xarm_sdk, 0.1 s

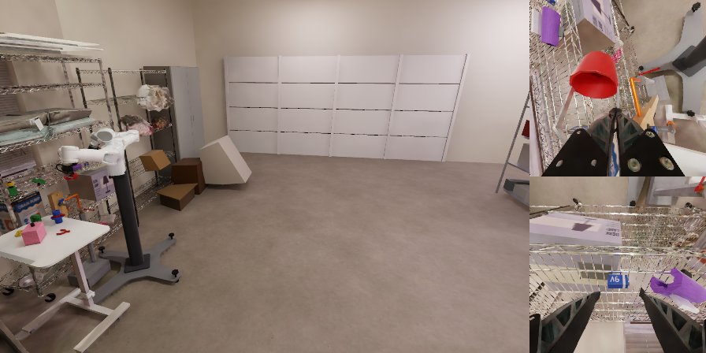R 304 -471 240, 47 -23 -85, 48 88 3, 65. L 374 -16 225, 26 -44 -86, -61 62 -50, 3. Camera -412 2536 1026, -32 -88 -35, -94 35 0
right.set_servo_cartesian([304.1, -470.6, 239.7, 178.1, 31.6, 150.2])
right.set_gripper_position(628)
left.set_servo_cartesian([373.6, -16.1, 224.6, -149.9, -6.3, -138.9])
left.set_gripper_position(32)

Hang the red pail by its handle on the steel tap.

right.set_servo_cartesian([304.0, -470.5, 239.6, 178.2, 31.5, 150.3])
right.set_gripper_position(637)
left.set_servo_cartesian([359.7, -3.4, 196.0, -150.6, -0.1, -145.2])
left.set_gripper_position(0)
